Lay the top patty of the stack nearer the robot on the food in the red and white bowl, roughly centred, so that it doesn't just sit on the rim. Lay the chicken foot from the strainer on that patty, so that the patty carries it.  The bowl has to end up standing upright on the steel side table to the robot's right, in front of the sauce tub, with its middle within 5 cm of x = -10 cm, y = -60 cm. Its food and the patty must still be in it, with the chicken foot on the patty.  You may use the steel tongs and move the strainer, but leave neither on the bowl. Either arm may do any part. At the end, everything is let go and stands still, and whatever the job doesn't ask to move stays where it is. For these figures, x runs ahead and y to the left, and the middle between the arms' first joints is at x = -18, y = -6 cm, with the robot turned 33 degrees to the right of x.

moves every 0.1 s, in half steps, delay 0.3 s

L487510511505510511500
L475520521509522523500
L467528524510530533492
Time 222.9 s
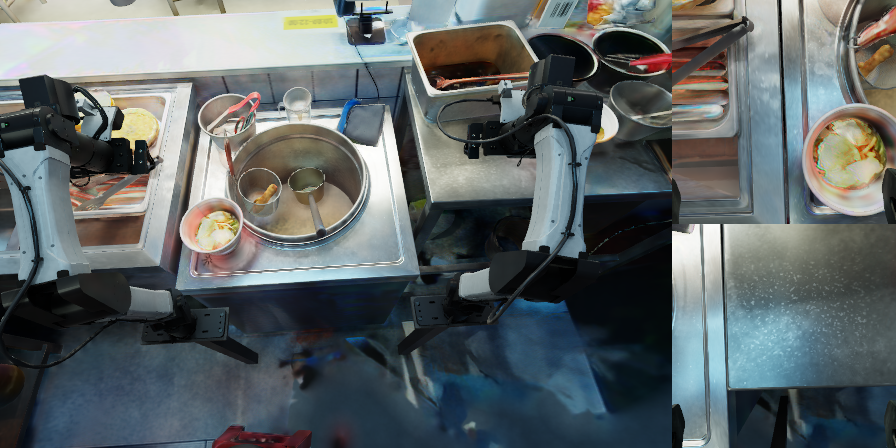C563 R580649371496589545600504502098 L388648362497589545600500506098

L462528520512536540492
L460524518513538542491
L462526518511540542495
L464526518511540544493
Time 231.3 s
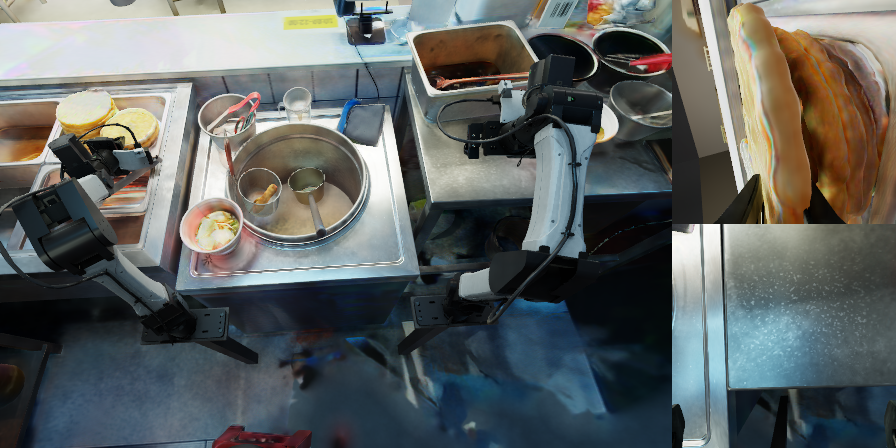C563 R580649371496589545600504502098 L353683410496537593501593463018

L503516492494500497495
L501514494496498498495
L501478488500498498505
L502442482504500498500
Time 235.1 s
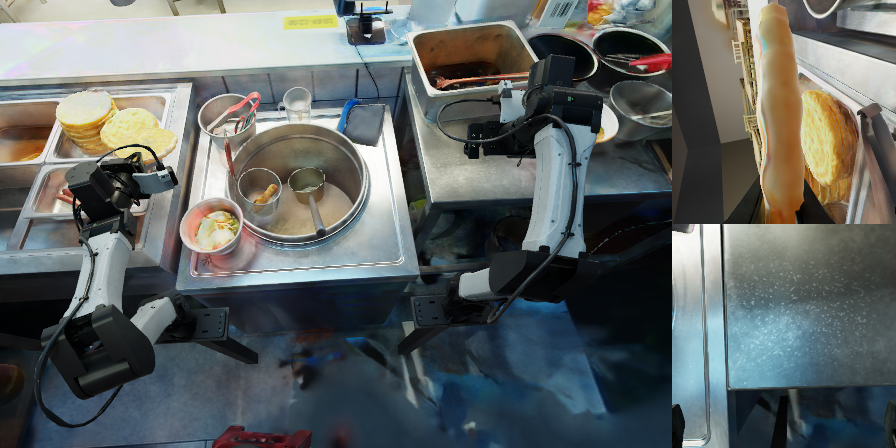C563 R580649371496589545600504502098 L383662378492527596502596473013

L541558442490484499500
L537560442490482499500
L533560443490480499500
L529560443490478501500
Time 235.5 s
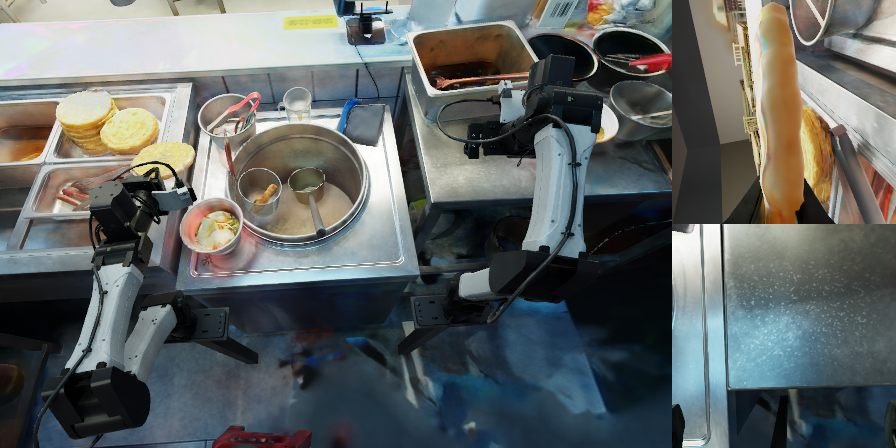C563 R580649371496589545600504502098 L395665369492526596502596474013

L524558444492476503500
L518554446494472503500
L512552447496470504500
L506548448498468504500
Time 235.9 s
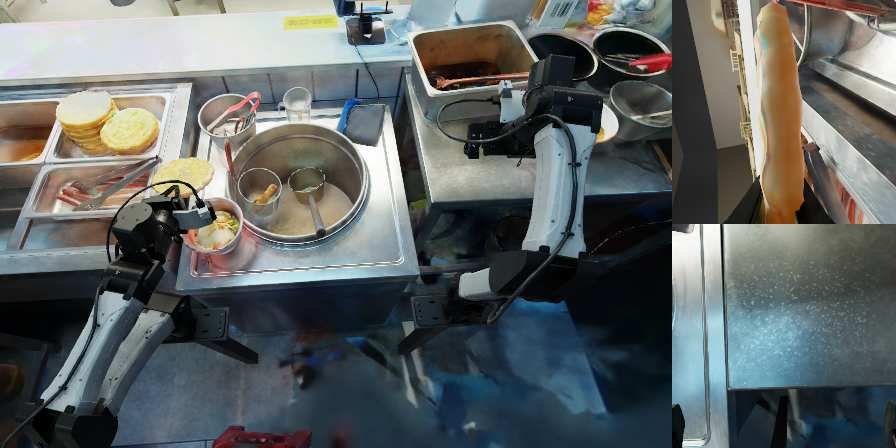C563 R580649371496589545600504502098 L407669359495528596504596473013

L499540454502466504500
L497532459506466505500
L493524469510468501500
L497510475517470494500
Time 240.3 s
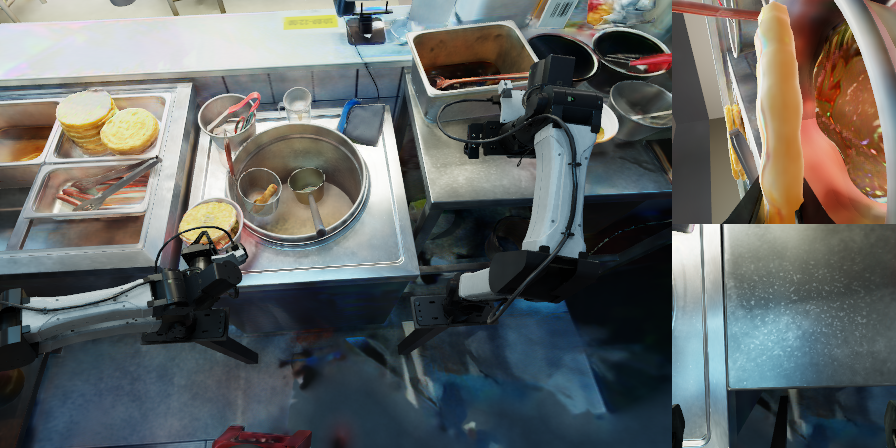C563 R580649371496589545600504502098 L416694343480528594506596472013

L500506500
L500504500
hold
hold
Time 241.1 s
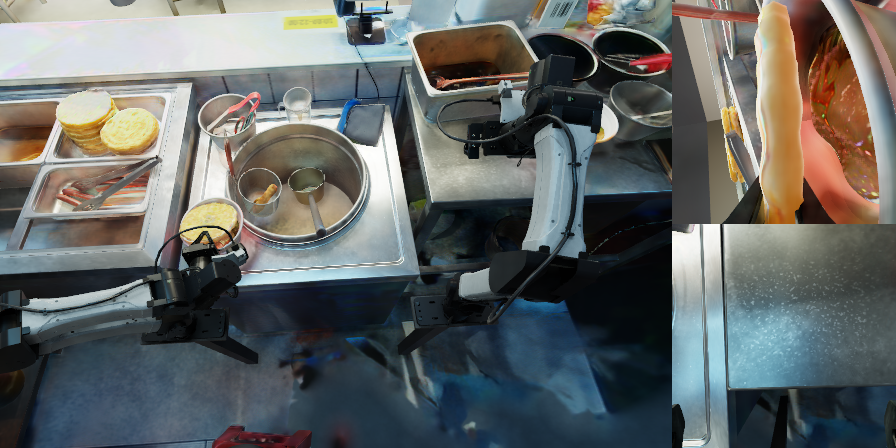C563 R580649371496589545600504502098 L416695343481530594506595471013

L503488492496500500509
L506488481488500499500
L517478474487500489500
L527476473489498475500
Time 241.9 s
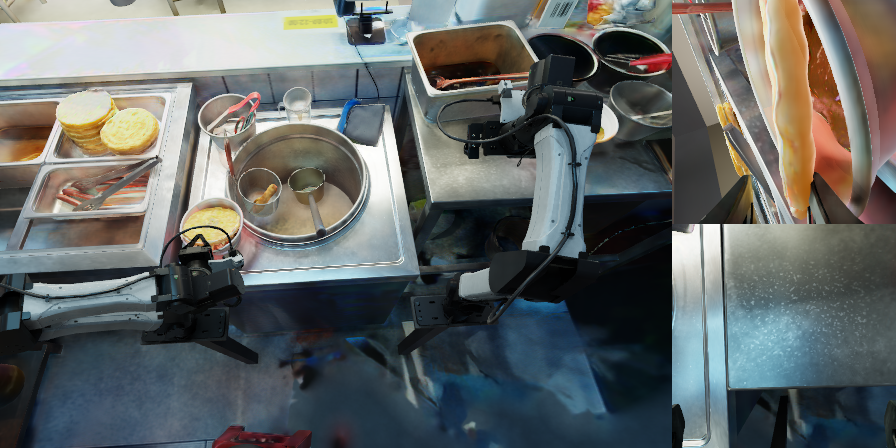C563 R580649371496589545600504502098 L414694339478538590494591460028

L551468494460490465500
L536468516457486475500
L530470540453484485500
L533472548453490489500
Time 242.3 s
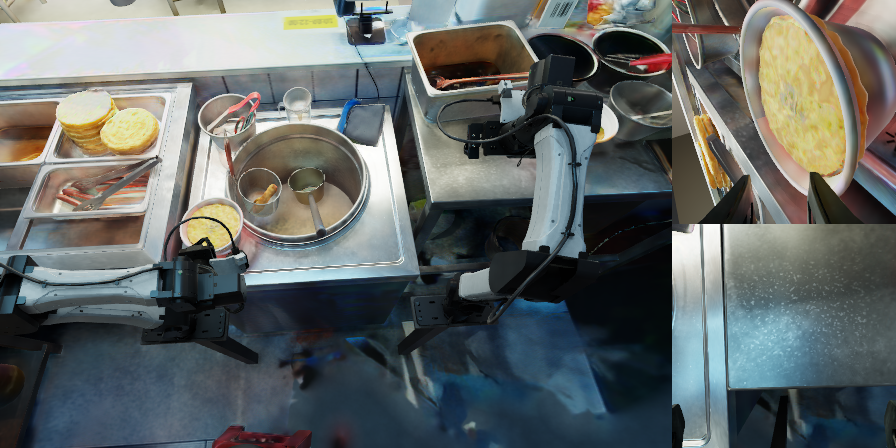C563 R580649371496589545600504502098 L421688334484553583509585448028

L540484555453496493500
L546492559457498489500
L551498564461498486506
L553502566466498484506
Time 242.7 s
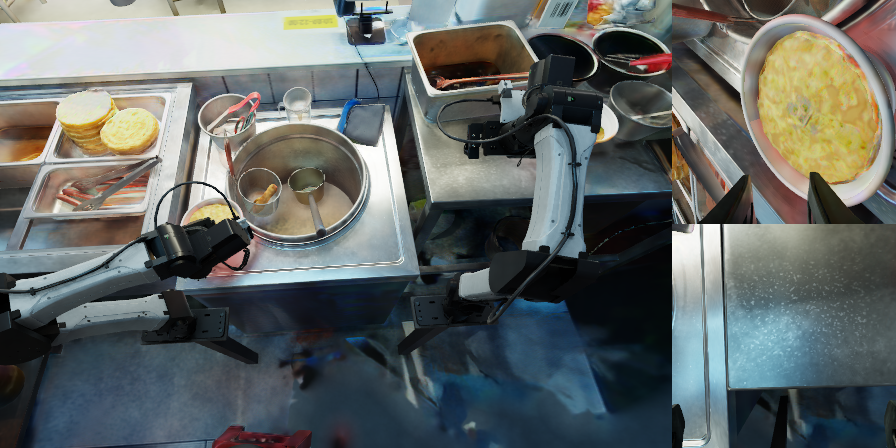C563 R580649371496589545600504502098 L424683342478570568529571436028

L555500569470498483506
L555502569474496483500
L554502571476494483500
L553502570476492483500
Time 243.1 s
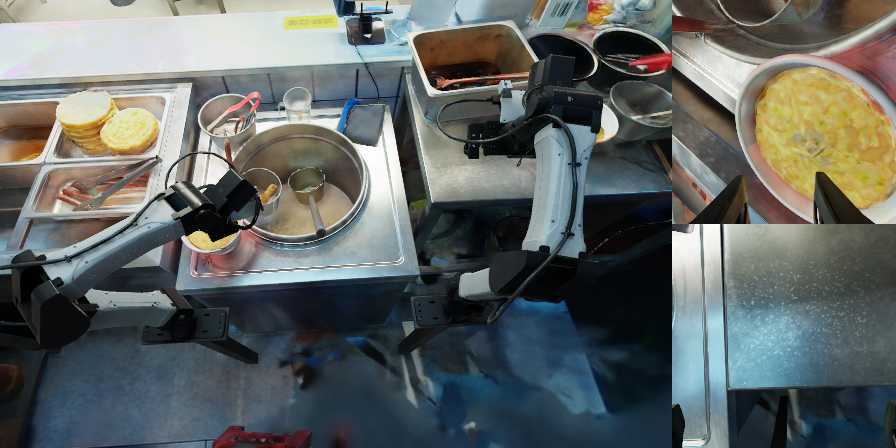C563 R580649371496589545600504502098 L428683354475583550537556426034

L549502570474492483506
L548504572474490483506
L548506572476490481506
L550510572476490481500
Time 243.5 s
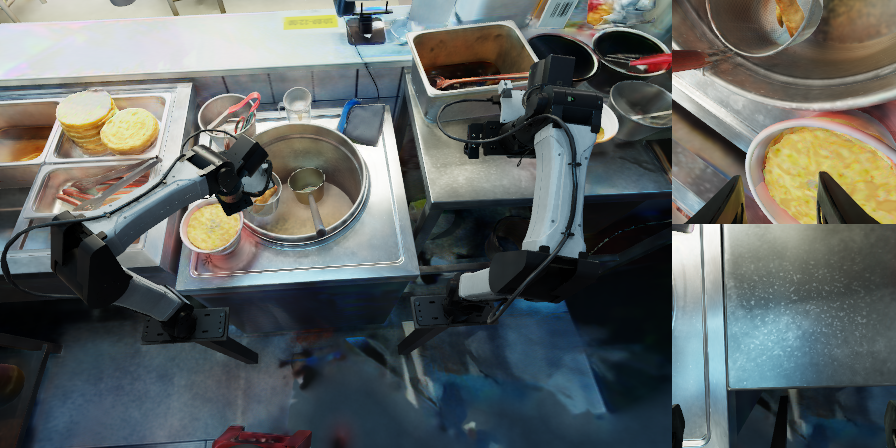C563 R580649371496589545600504502098 L434684367477590538545544422038

L547518570478488481500
L545526569478488481500
L537540565478488483500
L532548560480486484500
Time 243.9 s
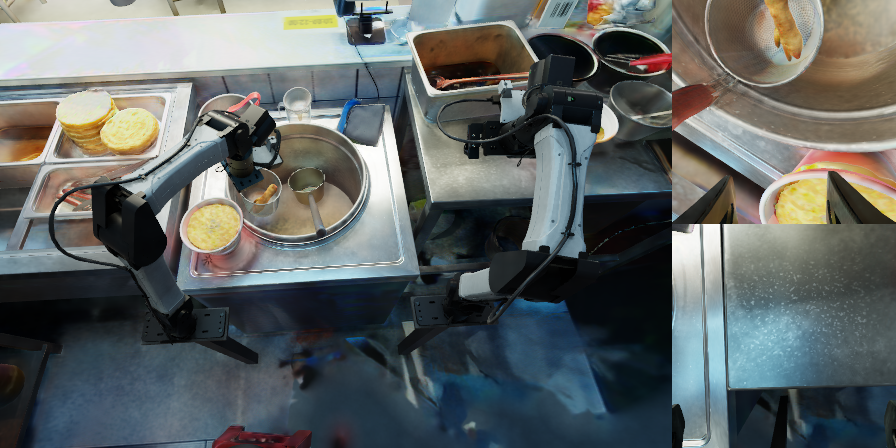C563 R580649371496589545600504502098 L438686379479595524553532421045

L524558551481488486500
L519564544483488486500
L516564536485490488500
L515560530487492489500
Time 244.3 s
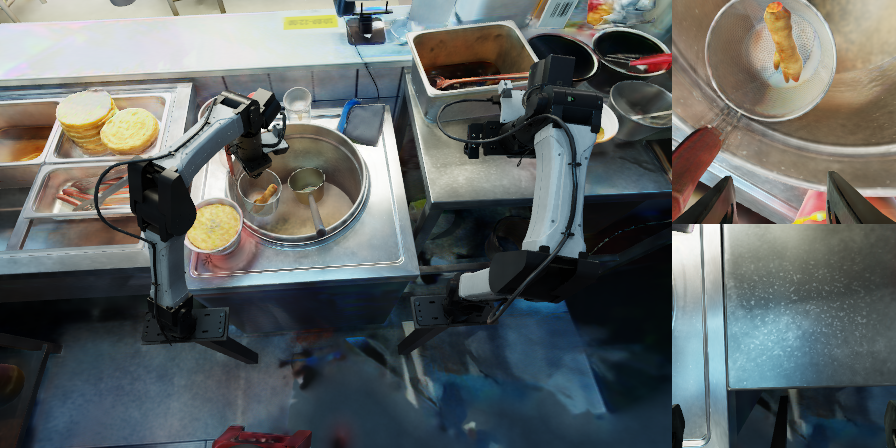C563 R580649371496589545600504502098 L441692391482598513559521422045

L513550524489494489500
L516530516493496491500
L517524514495496491500
L517524514495496491500
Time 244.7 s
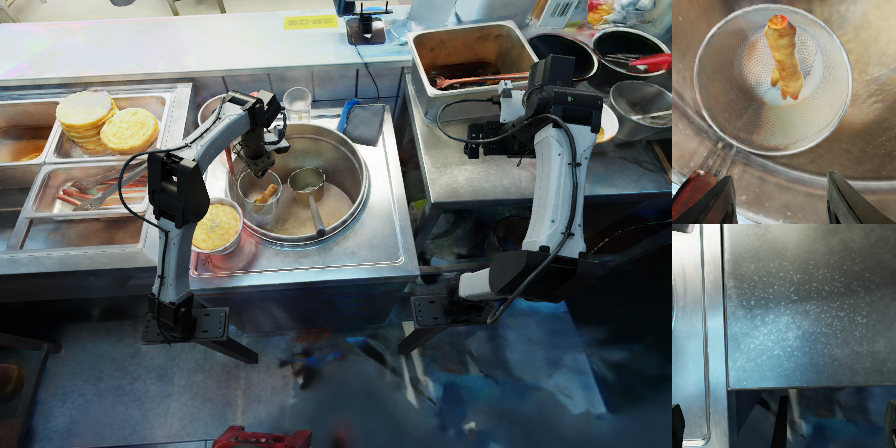C563 R580649371496589545600504502098 L441703397484599505563514424045

L515528512495496491500
L513528511495496493500
L513526510495498493500
L515524512495498493500
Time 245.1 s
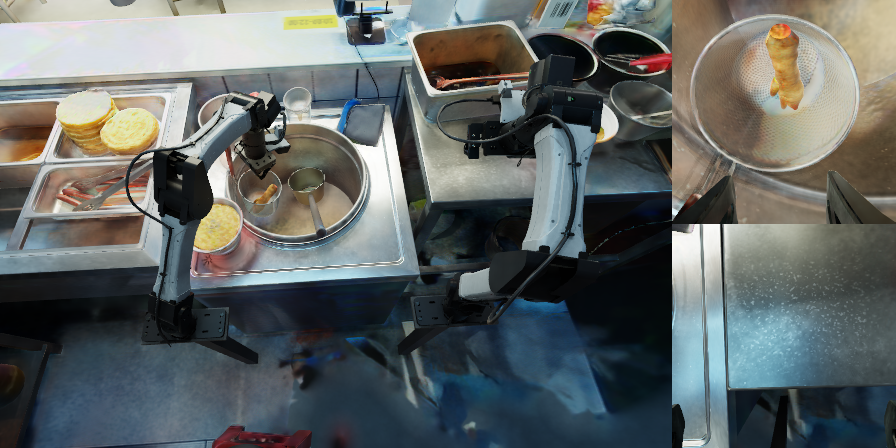C563 R580649371496589545600504502098 L441706399486599502565511425045

L515522512495498493500
L515522512495496493500
L513518506497498494500
L514512502497498494500
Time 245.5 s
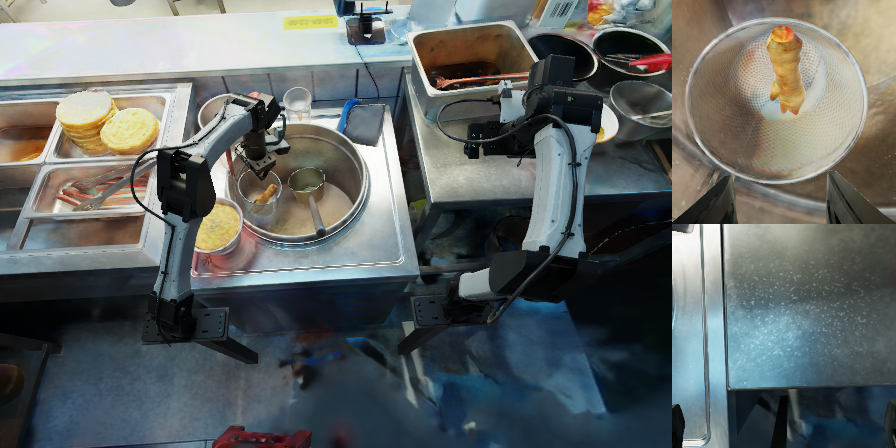C563 R580649371496589545600504502098 L440709401486599501566509425045

L514510500497498494500
L514510498496498496500
L512510497496498496500
L512508497496500496500
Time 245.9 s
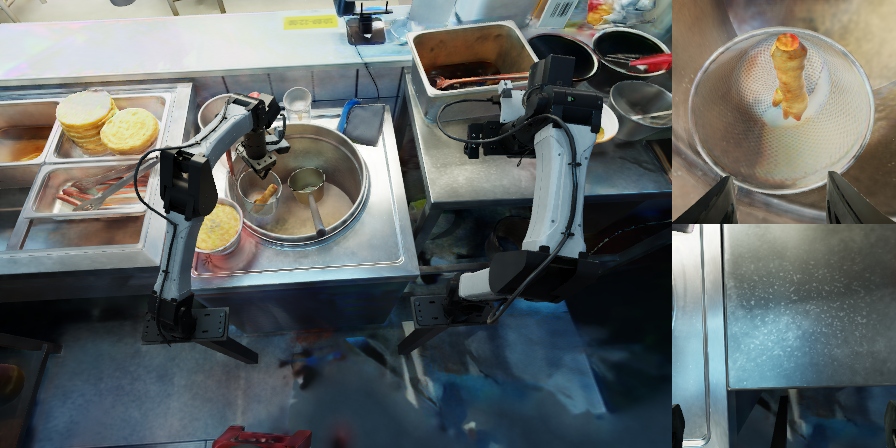C563 R580649371496589545600504502098 L440711402487599500566509426045

L512508497
L510506501
L508502501
L506500501
L504498500
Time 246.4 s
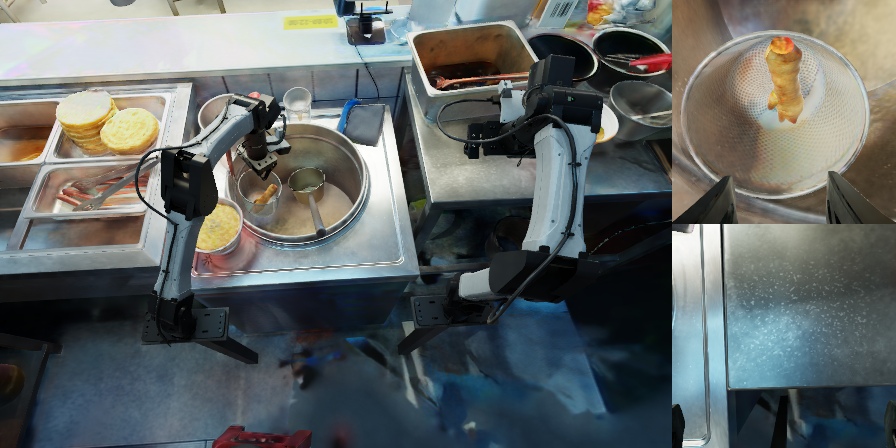C563 R580649371496589545600504502098 L441712402488599499566507426045

hold
L498524500
L494552499500500498500
L489576491496502498500
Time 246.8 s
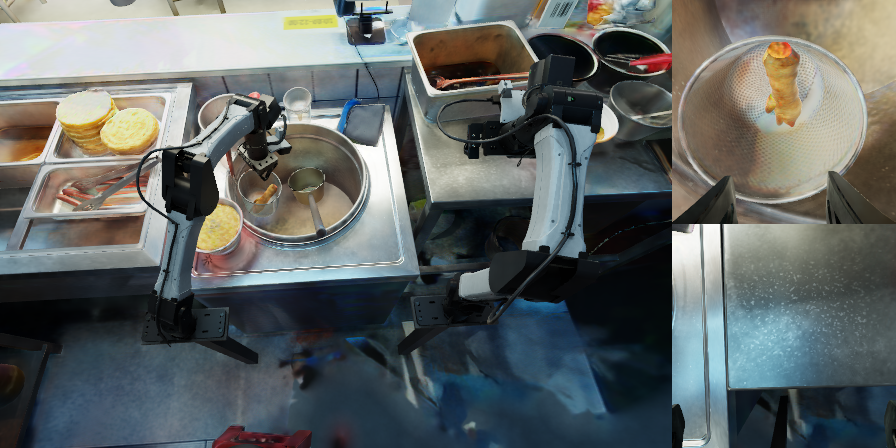C563 R580649371496589545600504502098 L442712402489599499567506426045

L486580482494504497500
L484578484494504497500
L480576484494504497500
L483552486494504499500
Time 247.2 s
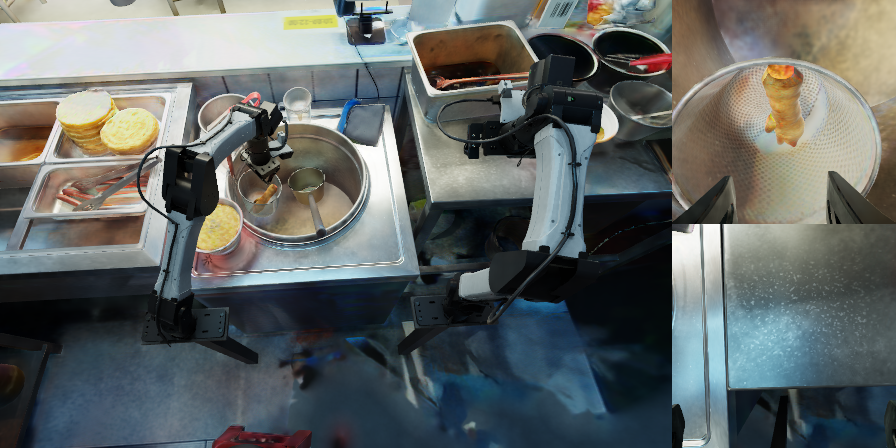C563 R580649371496589545600504502098 L442720403491600501567507426045

L484554484492504501500
L487554487494506501500
L485558486494506501500
L484546484494504501500
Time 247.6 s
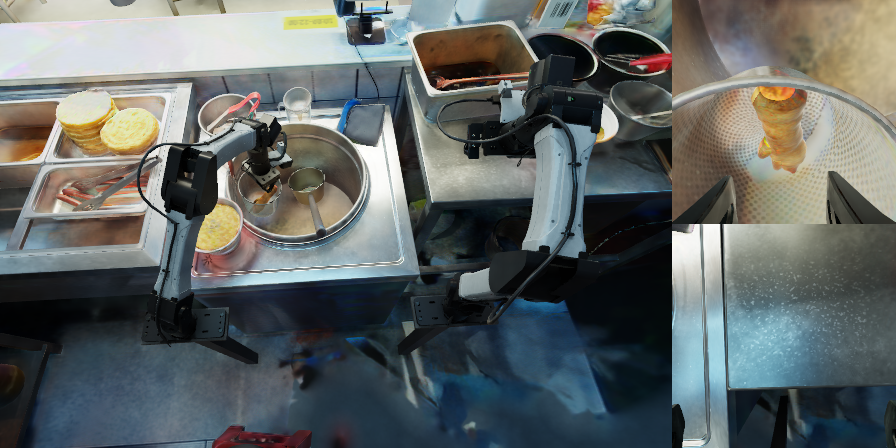C563 R580649371496589545600504502098 L441730402493600501567505426045

L484540484494504501500
L485534488496504502500
L485534486496504502500
L486536484494504503500
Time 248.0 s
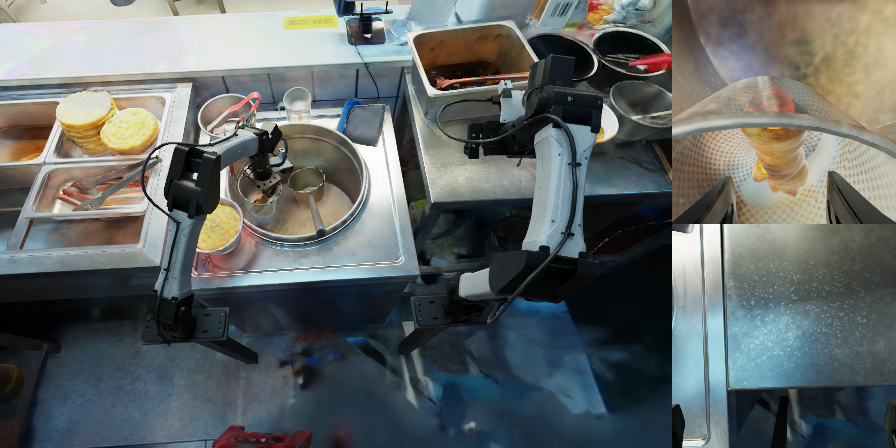C563 R580649371496589545600504502098 L441737402493600501567505426045

L486534484494504503500
L485532488494504501500
L487532489496504502500
L490532485494504501500
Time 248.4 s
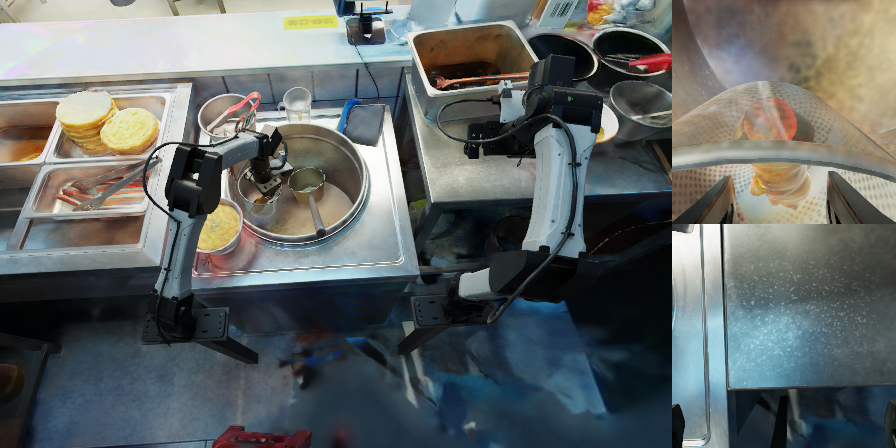C563 R580649371496589545600504502098 L441740402493600501567505426045

L490528483494504503500
L492524481494504503500
L494522481494506501500
L494522483494504501500
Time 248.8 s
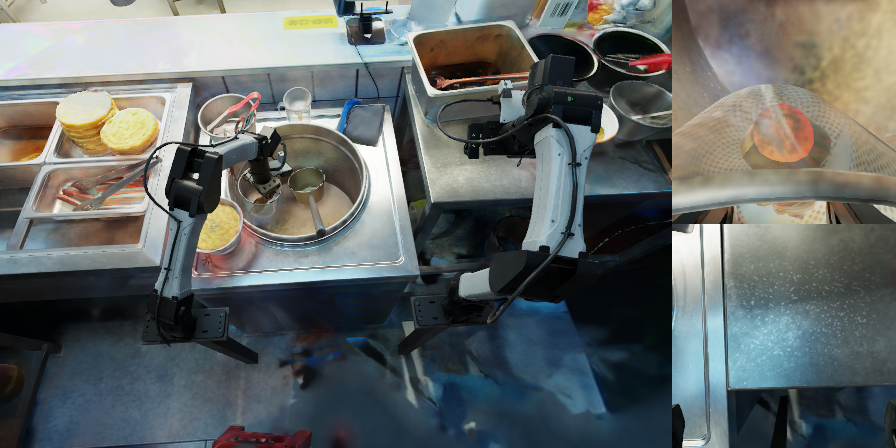C563 R580649371496589545600504502098 L440742403494600501567505426045

L494522481494504501500
L496518485496504502500
L497512490
L497504494
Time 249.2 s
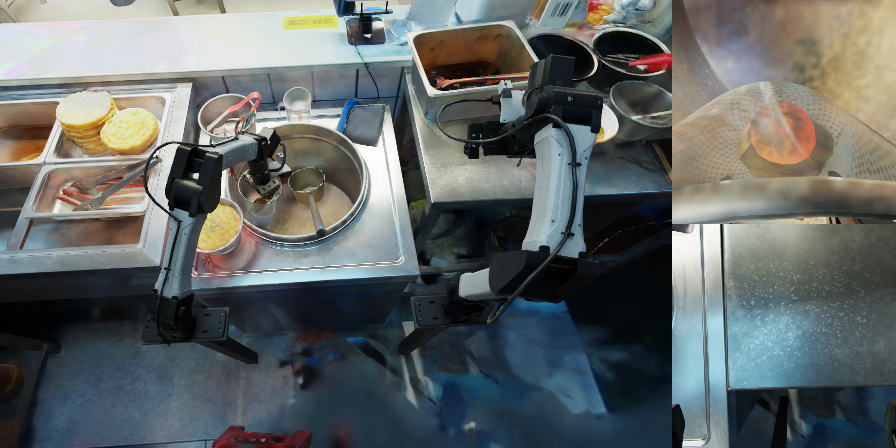C563 R580649371496589545600504502098 L439743402493600500567505426045

L497504494
L497504494
L497504494498500502495
L497504494498500502495
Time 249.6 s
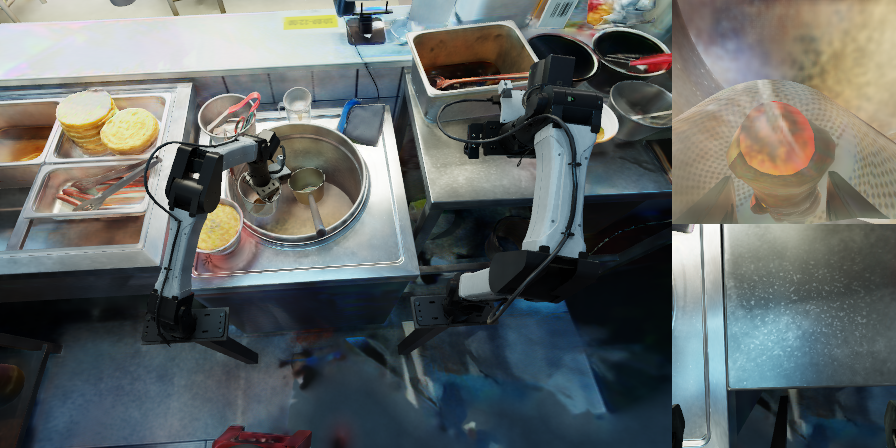C563 R580649371496589545600504502098 L439744402493600500566504425045

L497504494498500502490
L494502495498500504490
L494502495498500504490
L496502498500500502490
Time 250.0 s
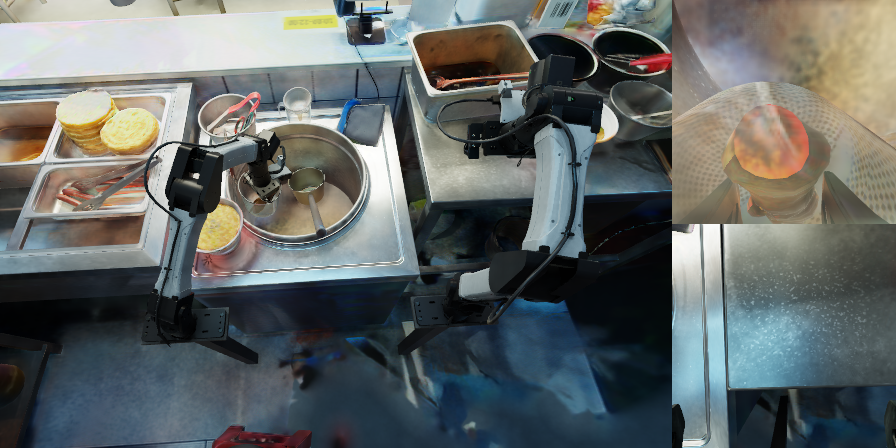C563 R580649371496589545600504502098 L439744401494600500566503425039

L496502498500500502490
L496502498500500502490
L496502498500500502495
L496502498498500502495
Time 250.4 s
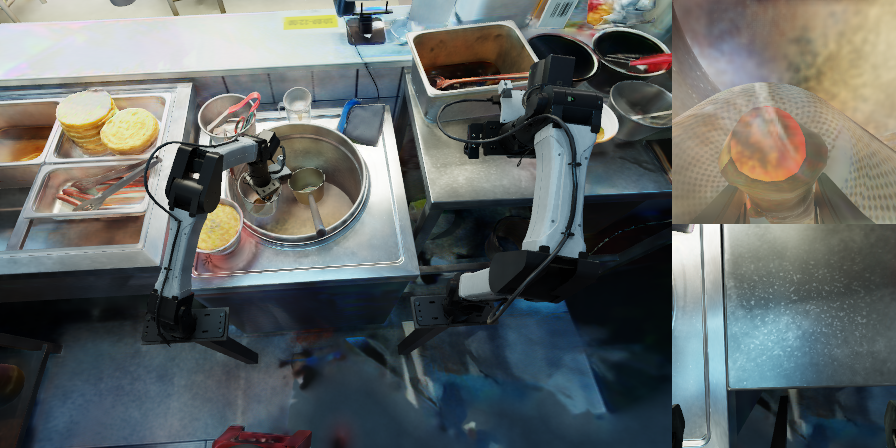C563 R580649371496589545600504502098 L439744401495600499566503425034

L500472498500500502495
L504442496500500502505
L506438499
R484502496 L509412513506500503500
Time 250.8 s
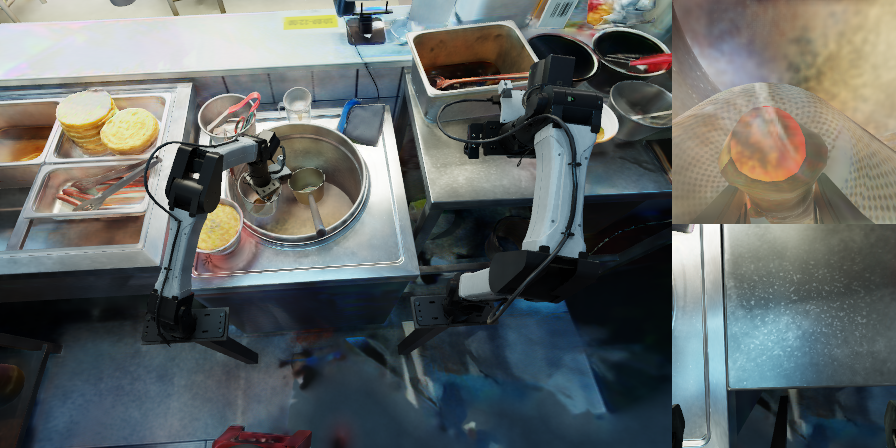C563 R580649371496589545600504502098 L439744401495600499566503425033

R467506492500496502500 L513386530512498503500
R453508489 L513362542516498504500
R463506488 L513376548522496500500
R465504486502500502495 L515374548524496501500
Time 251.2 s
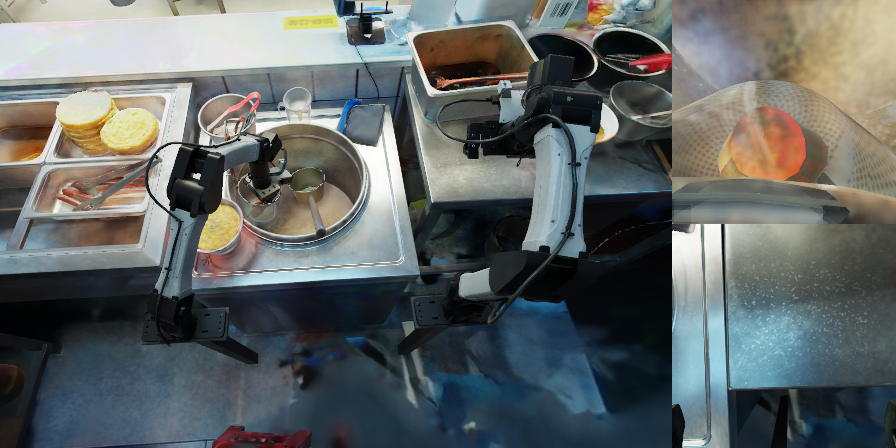C563 R579649371495589545600504503098 L439742396492599490565498424033

R463506486502500502495 L517364542522496500500
R456508483502500502494 L519348542524496501500
R465506486 L517372542524496499500
R465504486502502502494 L525380529527490493500
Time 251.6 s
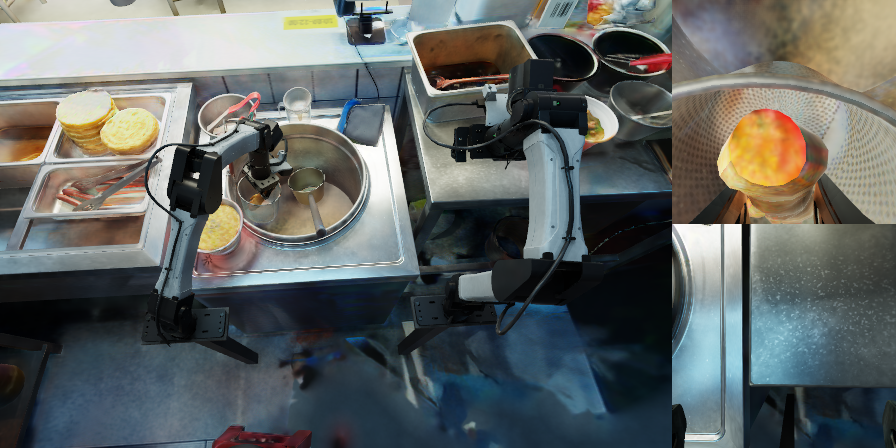C563 R572651370492589544600505507095 L440731397489599488565498424034

R461506486 L533378514528484487500
R453510485502500504500 L542364505528478481500
R469506487 L540368506528482481500
R469506487502502502495 L540364500531476477500
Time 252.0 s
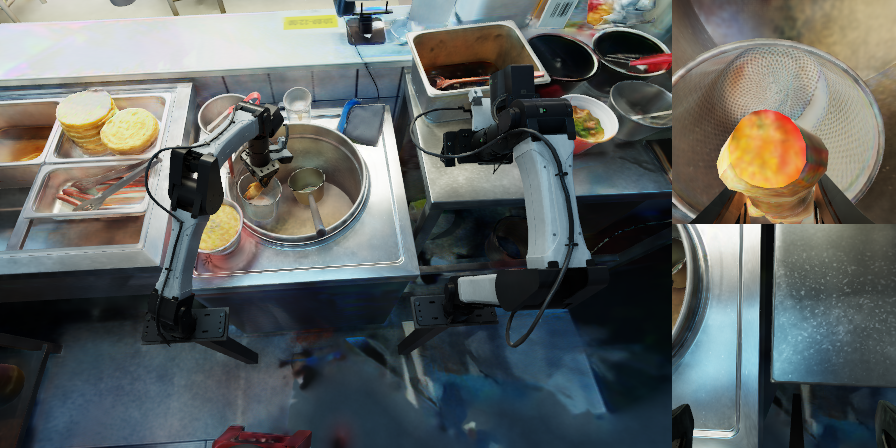C563 R565652368490589544599507509088 L441719399488599490565501424034

R461506486502502502495 L543366491531472473500
R453508485502500502500 L546366481529470471500
R452510483502502502500 L536366470527466471500
R452510483502502502500 L523370458525462473500
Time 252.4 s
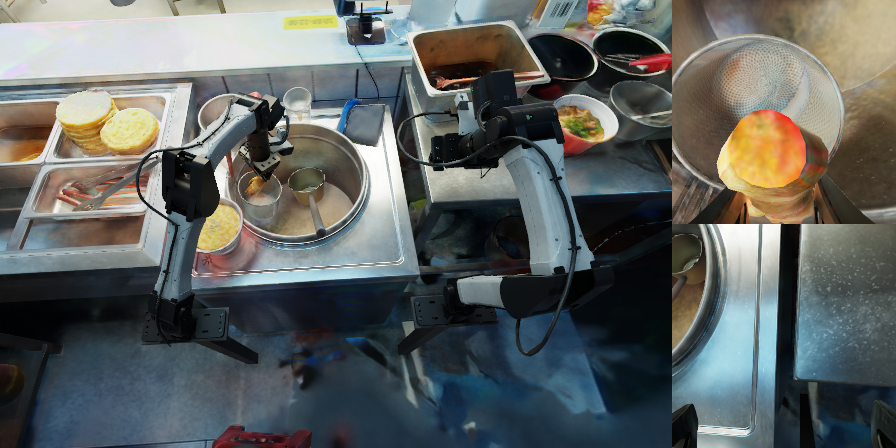C563 R558653367487589544599508512084 L444709397491600496571503430034

R458510483 L511384459523464476500
R451510484502502504495 L499394458520464480500
R442512481502502504495 L487404452518464484500
R434514479502500504490 L474414445513464487500
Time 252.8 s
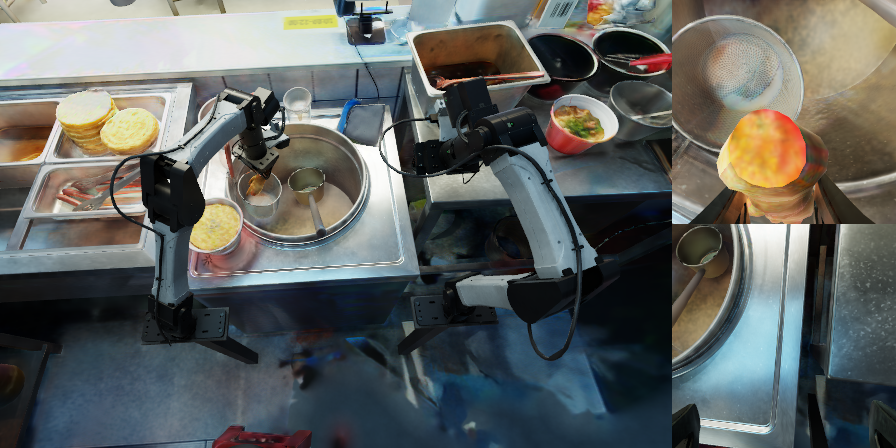C563 R549655364485589544598510515083 L446696390498600502580502441034

R432518480502502504493 L466420446513464489500
R434520482500504504493 L458428445511464491500
R433524484500504502500 L452438446509464491500
R431528486498504502493 L442448447507464493500
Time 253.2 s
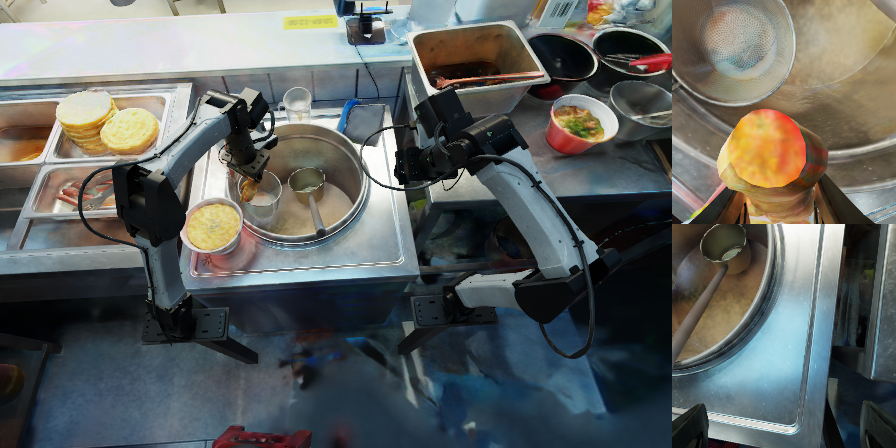C563 R537656361480588544597512520073 L442689381500600503588502453034

R431528486498504500495 L439456449505466494500
R433528484498502500494 L439464449503468494500
R431526486500502502500 L441472453503470494500
R431524486502502502494 L441478453503472494500
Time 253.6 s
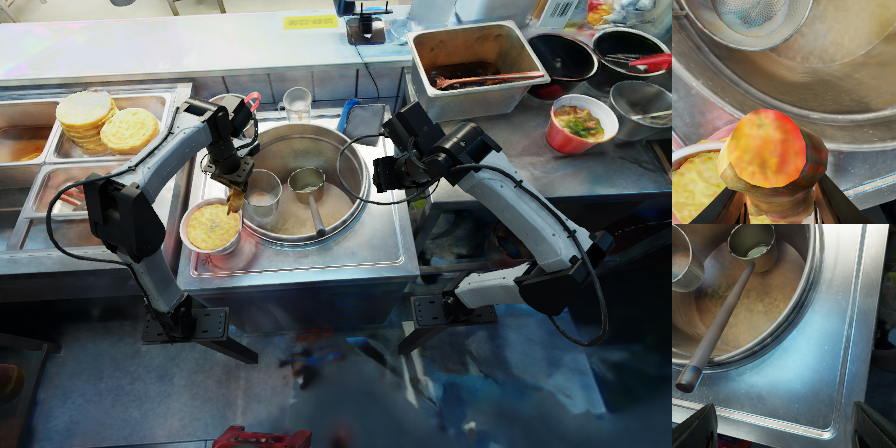C563 R525658358476587543596515523065 L434686371499600500594502467034

R431528484500502500500 L443480453502474496500
R431528484500502500494 L452498460494478497500
R429524486502502502500 L461514469486480498500
R433516488504502504494 L479530486480486498500
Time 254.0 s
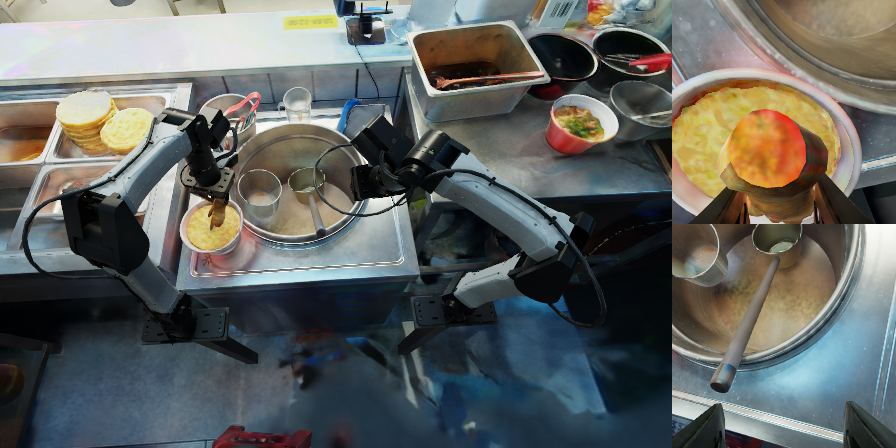C563 R512661355472587542595517526058 L422688362497600493598502479034

R443510492504502504500 L494536497478490498500
R450504494 L504536502478494498500
R464496500 L504516504488494497500
R468490500506502505500 L505496509500496496500
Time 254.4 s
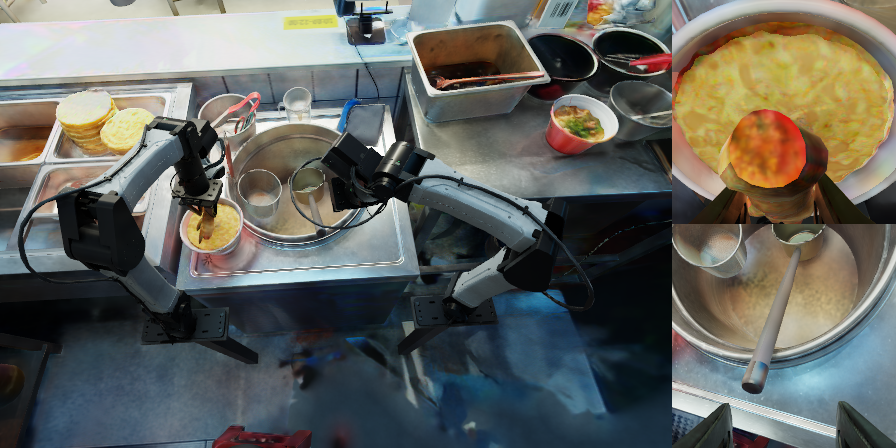C563 R500667351471587540594518529050 L416694356495598481599502487034

R470488501506500505500 L505488513505496494500
R468490500506500505500 L505486513507496495500
R470492501506500505500 L505486513507496495500
R472492501506500505500 L505486513507496495500
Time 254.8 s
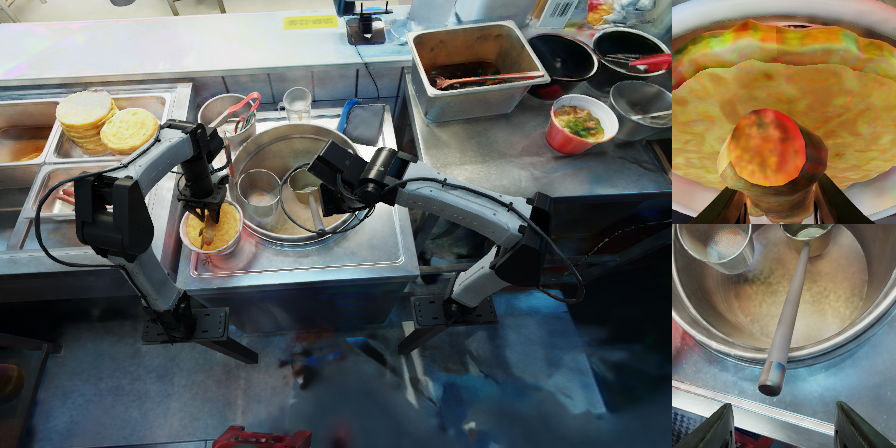C563 R495669350471587539594518529049 L415699355494595471599502488034

R474490501506500505500 L507486513507496495500
R474490501506500505500 L507488513506498497500
R474490501 L505490511506498497500
R480490502 L501492506
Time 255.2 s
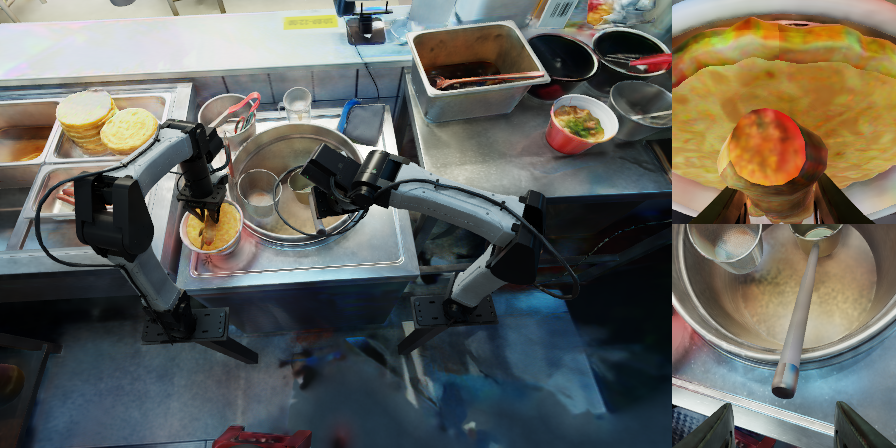C563 R492669349470587539594519530049 L415699355495595470599501489034

R485488504 L502494504
R487486505504502502500 L500494504
R489486505 L500496504
R489488505
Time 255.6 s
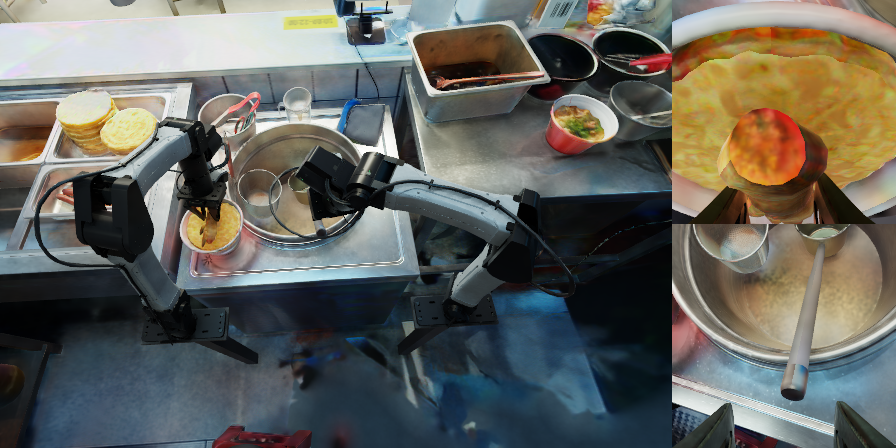C563 R490670349469587539593519531049 L416698356497596471599500489034

R492490503
R494492501
R496496500
R500498500
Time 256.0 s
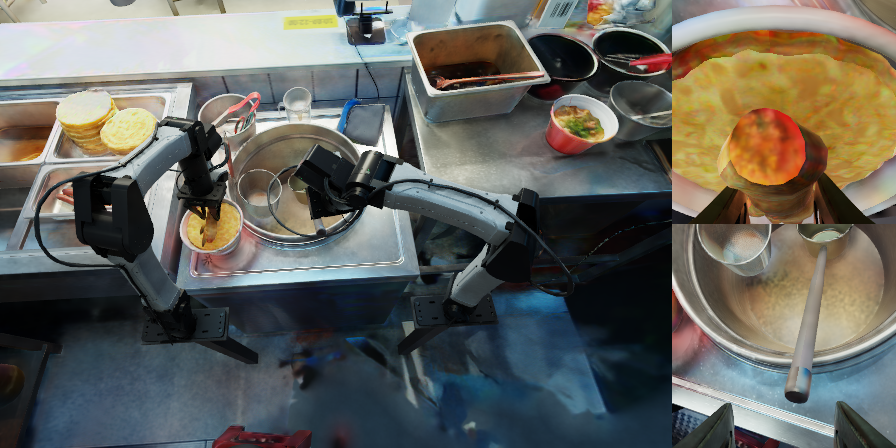C563 R489669349468586540593520530049 L416698356497596472599500489034

hold
hold
hold
hold
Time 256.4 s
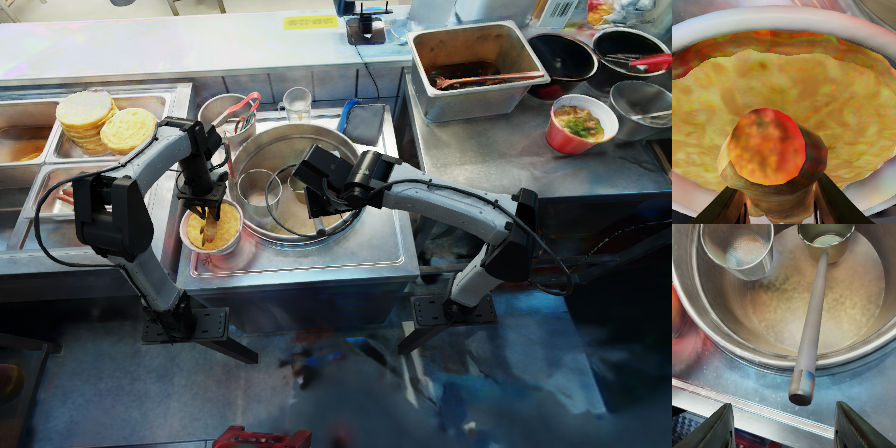C563 R488668350468586541593520530049 L416698356497596472599500489034

hold
hold
L500500500500500502521
L500500500500500502521
L500500500500500500512
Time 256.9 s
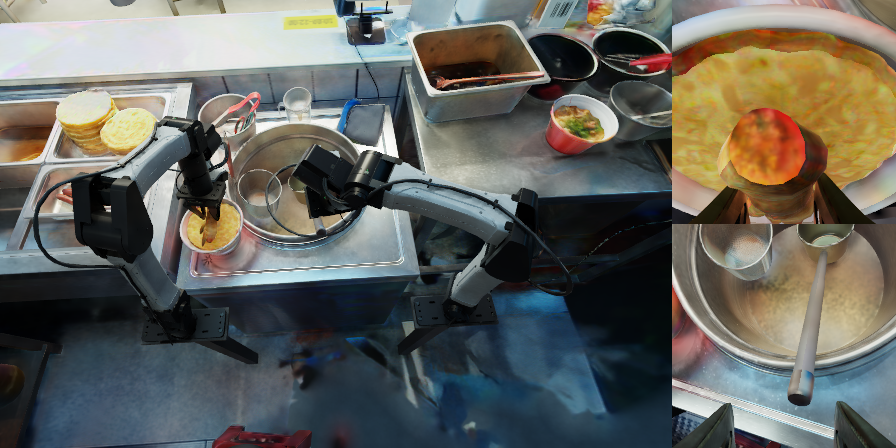C563 R488668350469586541593520530049 L416697356497596472599500489034

hold
hold
hold
hold
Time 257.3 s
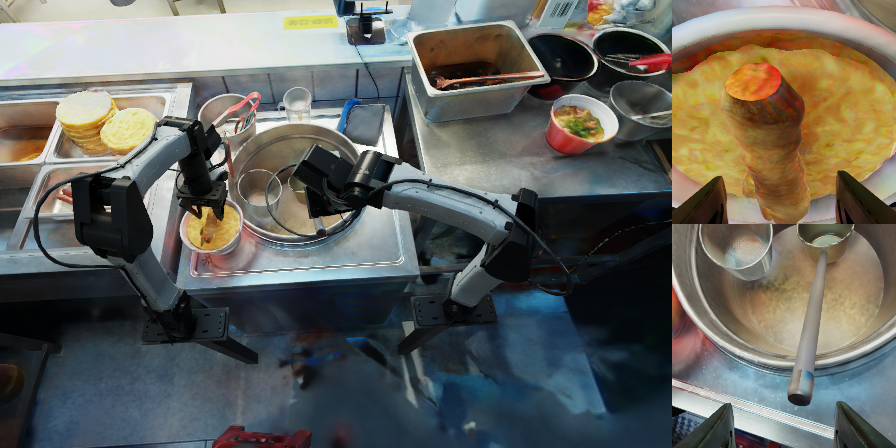C563 R488668350469586541593520530049 L416697357497596472599500490053

hold
R476502501500500502495 L500470502516502500500
R449504502500498502495 L500440504530500497500
R456506501 L500444502528500497500
R453508503500500502495 L492442501530500497500
R447502506502500504495 L481444504530498499500
